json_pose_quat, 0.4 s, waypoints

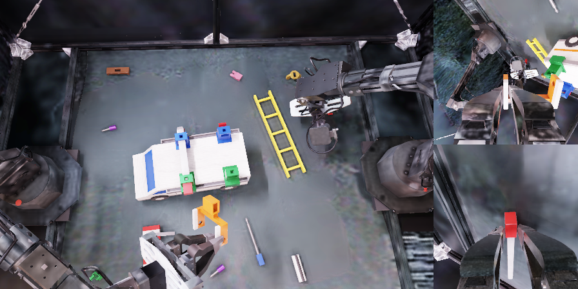R 196 -306 24, 14 -54 -83, 7 84 -54, 12. L -163 24 255, 37 -80 -48, 52 60 -60, 5. Camera -188 29 822, 34 -2 -94, -3 -100 1
{"right": {"position": [0.196, -0.306, 0.024], "rotation": [0.075, 0.014, 0.956, -0.283], "gripper": 0.012}, "left": {"position": [-0.163, 0.024, 0.255], "rotation": [0.297, 0.162, 0.845, -0.415], "gripper": 0.005}}

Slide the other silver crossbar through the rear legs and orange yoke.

{"right": {"position": [0.196, -0.300, 0.022], "rotation": [0.068, 0.001, 0.927, -0.369], "gripper": 0.000}, "left": {"position": [-0.162, 0.024, 0.254], "rotation": [0.299, 0.161, 0.843, -0.417], "gripper": 0.000}}
